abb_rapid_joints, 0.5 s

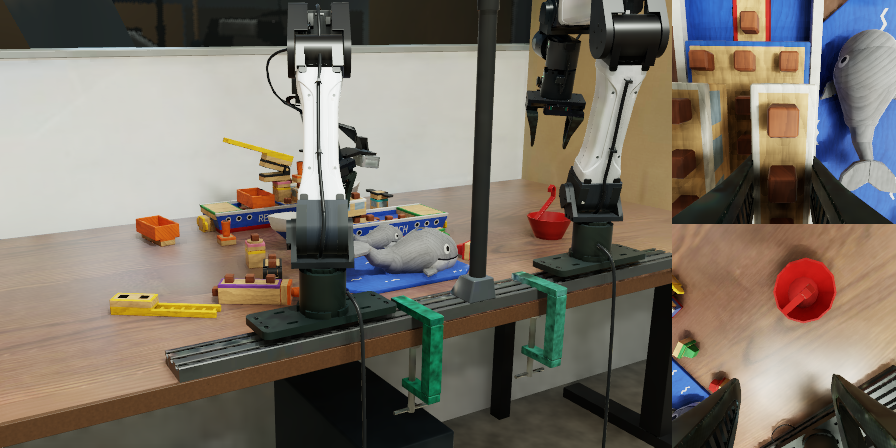R joints -26 71 68 -76 -1 13, 208 -347 206, 19 -8 -98, -62 -79 -6, 57. L joints -27 121 97 -57 14 63, 381 19 90, 4 -28 -96, -100 0 -4, 32. Camera -784 651 379, 86 -46 -24, -47 -88 0
T_ROB_R: MoveAbsJ [-26.3,71.0,67.9,-75.5,-1.2,12.9], vmax, fine, tool0;
T_ROB_R: g_MoveTo 56.6;
T_ROB_L: MoveAbsJ [-27.2,121.4,97.4,-56.6,14.1,62.8], vmax, fine, tool0;
T_ROB_L: g_MoveTo 31.5;

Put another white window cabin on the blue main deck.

T_ROB_R: g_MoveTo 56.1;
T_ROB_L: MoveAbsJ [-27.4,121.8,97.6,-57.3,14.1,63.1], vmax, fine, tool0;
T_ROB_L: g_MoveTo 19.4;
